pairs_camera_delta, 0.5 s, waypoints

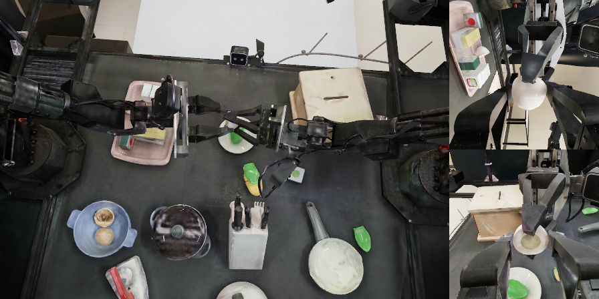R 5 -59 614, 99 -2 14, 6 95 -29, 35. L 10 -57 617, -98 -15 15, -9 -31 -94, 35. Camera 748, 2 -29 -96

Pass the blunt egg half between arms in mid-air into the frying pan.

R: position x=+0 y=-1 z=-3 rotation rx=+0.1 ry=+0.2 rz=-0.1 grip=+21 | L: position x=-1 y=-1 z=-2 rotation rx=+0.4 ry=-0.2 rz=+0.1 grip=-25
